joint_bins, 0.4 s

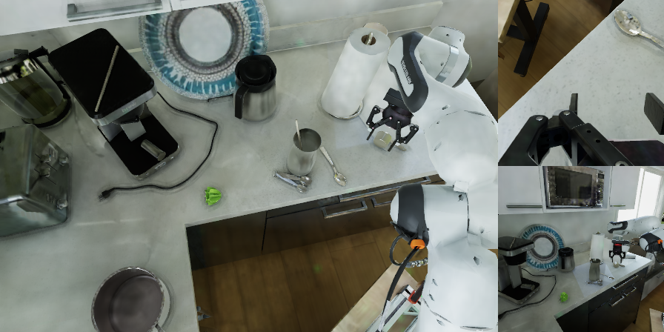R joints -37 44 -22 -64 25 74 16, 437 -426 83, -13 53 -83, 96 27 2, 68. Camera 305 210 930, 35 -29 -89, -65 -76 -1

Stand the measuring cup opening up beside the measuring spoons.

121 132 130 137 132 131 121 192
